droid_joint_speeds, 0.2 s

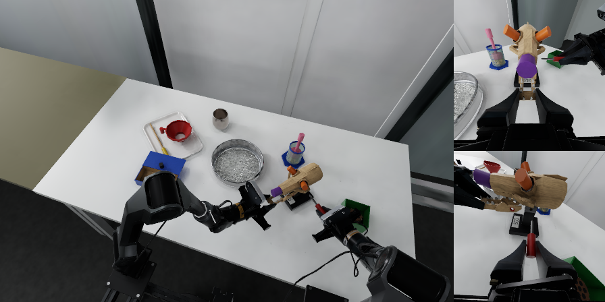R joints -17 99 -23 -71 -53 9, 321 -231 88, 67 55 -50, 71 -67 21, 15. L joints -53 114 -41 -12 -48 4, 303 -57 79, 67 -63 -39, -68 -73 1, 29. Camera -109 -50 928, 55 19 -82, 33 -95 -1

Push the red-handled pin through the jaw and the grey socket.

[0.00, 0.00, 0.00, 0.01, -0.01, -0.04, 1.00, 0.01, 0.00, 0.01, 0.02, -0.01, -0.01, 0.82]
